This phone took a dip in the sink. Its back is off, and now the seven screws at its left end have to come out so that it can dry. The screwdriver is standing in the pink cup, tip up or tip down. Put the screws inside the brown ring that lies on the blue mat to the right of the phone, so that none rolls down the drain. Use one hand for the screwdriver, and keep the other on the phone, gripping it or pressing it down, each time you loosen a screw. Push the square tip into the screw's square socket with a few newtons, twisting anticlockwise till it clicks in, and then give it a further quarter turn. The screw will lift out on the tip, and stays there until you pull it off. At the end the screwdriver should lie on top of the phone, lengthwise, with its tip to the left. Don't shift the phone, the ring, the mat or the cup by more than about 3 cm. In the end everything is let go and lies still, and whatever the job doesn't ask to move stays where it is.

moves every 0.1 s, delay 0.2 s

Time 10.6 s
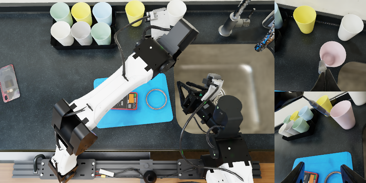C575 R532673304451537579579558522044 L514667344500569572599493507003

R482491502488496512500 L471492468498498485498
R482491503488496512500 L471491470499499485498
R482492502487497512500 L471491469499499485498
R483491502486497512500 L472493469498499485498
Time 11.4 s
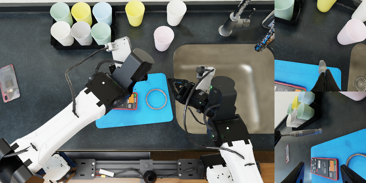C575 R524675306438549561563578501044 L492673322513573567596473511003

R481492503484497512500 L478497472498499486498
R479493503481497513500 L479498473498500487498
R477494503479498513500 L487496482499500489498
R477494503478498513500 L497493491500500492498
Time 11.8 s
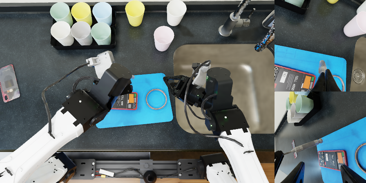C575 R520676307433553552555583487044 L482675312519574565593464513003

R477494503478499513500 L502493497500500494498
R477495504477499513500 L502493499500500495498
R477495503476499512500 L502493499501500496498
R477495503476500512500 L501493499501499496498
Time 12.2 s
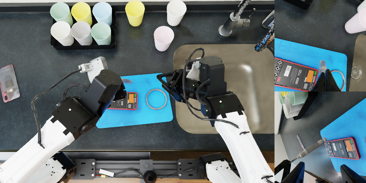C575 R515677309426556538545582466044 L480676309523573564591460513003

R477495503476500512500 L500493500501499496498
R478495503476500511500 L500494500
R478496503475500510500 L500497500
R477496503475500510500
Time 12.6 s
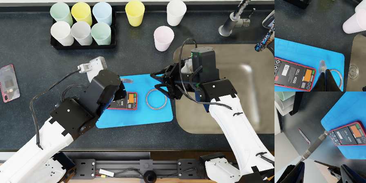C575 R510679310422557526538576447044 L480675309524573564590458513003

R477496503475501510500
R477497502475501509500
R478497502474501508500
R478497503474501508500
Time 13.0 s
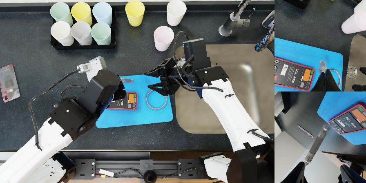C575 R504681311417555511530559425044 L480674309525572565589457514003

R483495502482501506500
R484495501483501506500
R485494501484500505500
R484496502483500505500
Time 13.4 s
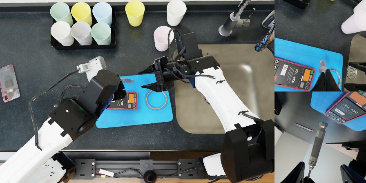C575 R500682312415552500525542413044 L480674309525572565589457514003

R487497502488499504500
R488496501489500504500
R487496501488500504500
R486496501486500504500
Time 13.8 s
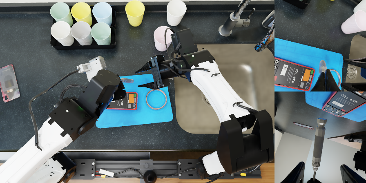C575 R497682313414550495523530407044 L480674309525572565589457514003

R486497501486500504500
R489496501490499503500
R492496500494499503500
R493495501497499503500
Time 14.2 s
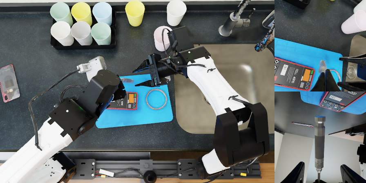C575 R495683313412547490521518404044 L480674309525572565589457514003

R494496500498499503500
R494497500498498502500
R494497500499498502500
R495498501
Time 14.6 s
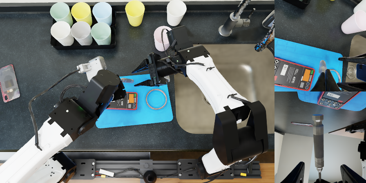C575 R494682313412546489520515403044 L480674309525572565589457514003

R497498500
hold
hold
hold
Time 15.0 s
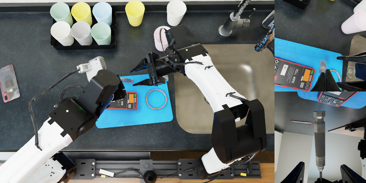C575 R493682313412545487522515403044 L480674309525572565589457514003

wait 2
R491505498 L499498502
R481510497 L497496504
R477515494 L498496504
R482521491494502497500 L501496502
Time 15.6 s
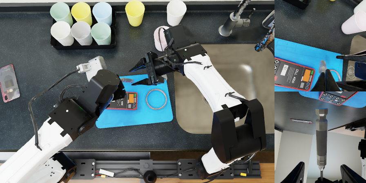C575 R491681314411544487522518404044 L480674309525572565589457514003

R491520494493503496500 L503496501
R498517496494504496500 L503496501
R501514498496503496500 L503496501
R502513498497503496490 L503496501
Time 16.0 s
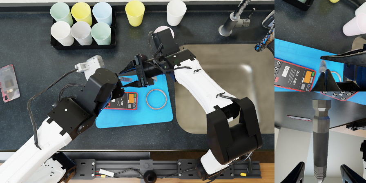C575 R483683312410542486524518405044 L479674310524572565589457515003

R502512498498502496490 L503495501
R503512499498502497495 L503495501
R503511499498502497500 L502497501
R503511499499502497500
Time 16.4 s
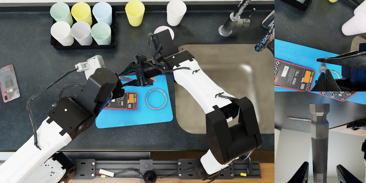C575 R483683312411542486523516404035 L479674310525572565589456514003

R503510499499502497500
R503508499499502497489
R502505499500501498489
R501502500500501499495
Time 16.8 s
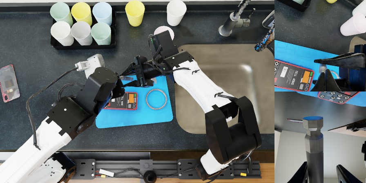C575 R483685312411544486522515404032 L479673310525571565589456514003

hold
hold
hold
R500499499500499500476
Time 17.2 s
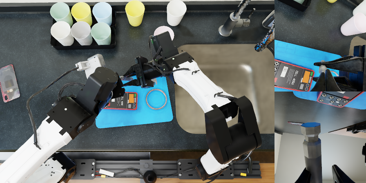C575 R484687312412545487521514403024 L479673310525572565589456514003

R500498499501499501476
R500498499500499501487
R500498499500500501487
R500498499500500501487
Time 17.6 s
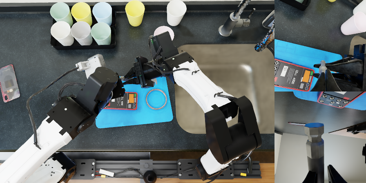C575 R484687312412545487521514403013 L480673310525572564589456514003

R500498499 L499500501500500500540
R500498499 L499500501500500500540
R500497499 L500500500500500500527
R500497500 L499500500500500500505
R499497500
R499497500
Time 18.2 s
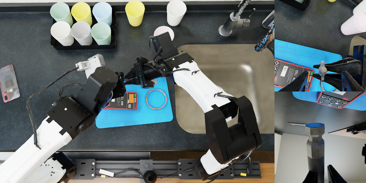C575 R484687312412545487521514403013 L480673310525572565589456514044

R500497500
R500497500
R500498500518491503490 L500501499494503499500
R500498500536482505490 L501502498488506498500
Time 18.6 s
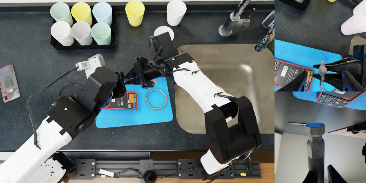C575 R484687312412545487521514403013 L480673310525572565589456514046

R500498500554473508490 L504502497483509497500
R500498500564468510490 L508504495481512496500
R500498500570465511490 L510503494481513494500
R500498500573463511490 L511503493481514493500
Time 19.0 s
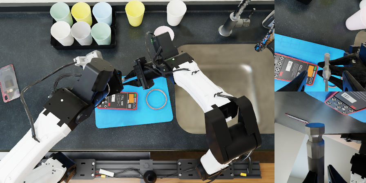C575 R484687312412545487532537412013 L478673310526578557589458516046

R500498500575463511490 L511503492481514493500
R500498501576462511490 L512502492481514493500
R500498501577462511490 L511501494487510494500
R500498501577462512490 L510500496493507495500
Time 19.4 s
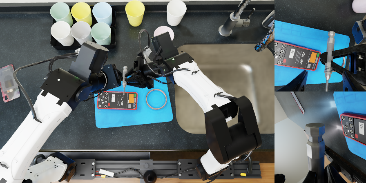C575 R483686312412545486547582468013 L478674310532588536590460517046

R500498501577462512490 L507500495497504496500
R500498501577462512490 L504500495497503497500
R500498501577462512490 L503501496497502498500
R500498501577462512490 L502502497
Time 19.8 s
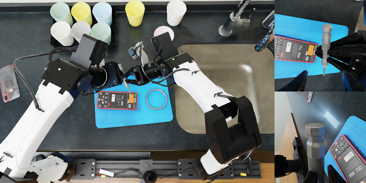C575 R483686311412545487531577555013 L480674309538589525590458514046

R500498501574464511490 L502502498
R500498501571465511490 L501502498
R500498501550475507490 L502505500
R500498501532485505490 L503507501
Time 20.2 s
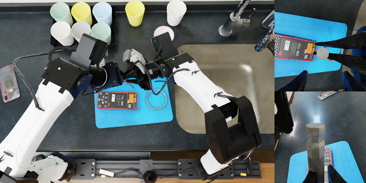C575 R483686311412545487501530596013 L480674308539589523589457513046

R500498502517492502490 L504510502
R500498501509496501490 L504511502
R500498501506498501490 L504512500
R500498501504499500490 L503514498499499501493
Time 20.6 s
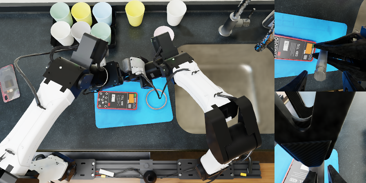C575 R483686310412545487480490598013 L481675309540589523589457513046

R500498501 L503516498498499501493
R500498501 L502515498498499502486
R500498501 L501512497498499502489
L501510496498499501494
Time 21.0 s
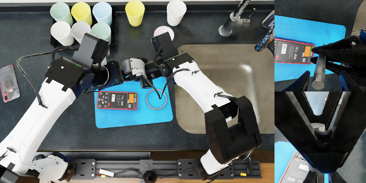C575 R483686310412545487479486597013 L482676310540588524589456513037

L501510496
L501510496
L501509496
L501507497499499501472
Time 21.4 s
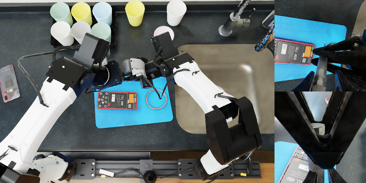C575 R483685310412545488479485597013 L482677310540589523589456513028

L501503498500500501472
L500502499500500501487
L501502499500500501487
L501502498500500501487
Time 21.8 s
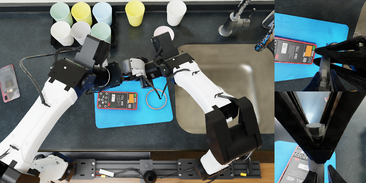C575 R484686311412546488479485597013 L482678310540589522589457514014

L501501498
L501501498
hold
hold
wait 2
